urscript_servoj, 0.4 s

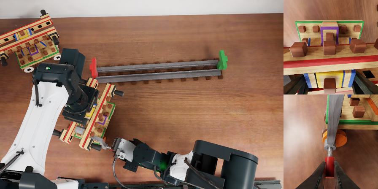R joints 69 108 24 52 0 -1, 143 122 44, 30 81 -51, 94 -35 0, 14. L joints -8 87 76 -80 7 -78, 248 195 183, -4 -12 -99, 94 -34 0, 64. Camera 31 29 898, 35 0 -94, -3 -100 -1
servoj([1.1957, 1.8765, 0.4248, 0.9083, -0.0078, -0.0174]) # right
rq_move(218) # right
servoj([-0.1356, 1.5184, 1.3210, -1.3975, 0.1193, -1.3558]) # left
rq_move(83) # left

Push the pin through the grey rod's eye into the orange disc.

servoj([1.1973, 1.8764, 0.4656, 0.8697, -0.0078, -0.0179]) # right
rq_move(255) # right
servoj([-0.1326, 1.5366, 1.3174, -1.4009, 0.1206, -1.3590]) # left
rq_move(193) # left
